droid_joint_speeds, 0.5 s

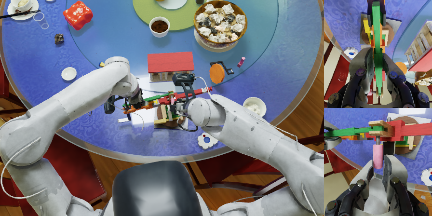R joints -112 62 128 -116 87 26 27, 409 -58 244, 41 40 -82, 18 -92 -36, 14. L joints -43 -67 39 -89 149 33 56, 439 71 210, 6 -20 -98, 98 20 2, 12. Camera 58 -22 1139, 36 1 -93, 1 -100 -1

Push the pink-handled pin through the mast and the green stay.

[-0.05, 0.04, 0.00, 0.08, -0.02, -0.02, 0.02, 1.00, 0.00, 0.00, 0.00, 0.00, 0.00, 0.00, 0.00, 1.00]
